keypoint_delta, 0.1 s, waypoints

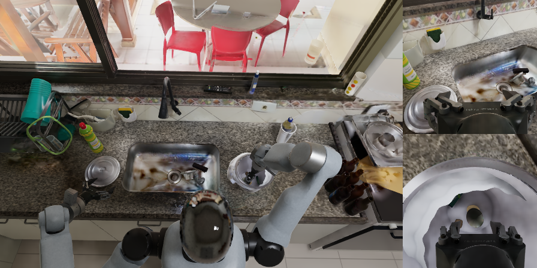R 286 1246 552, -6 100 6, -63 1 -78, 60. L -437 1105 463, 30 58 76, 92 3 -39, 102. Camera 1479, 1 83 56, 100 -2 0

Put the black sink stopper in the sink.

R499507501498500501498500501
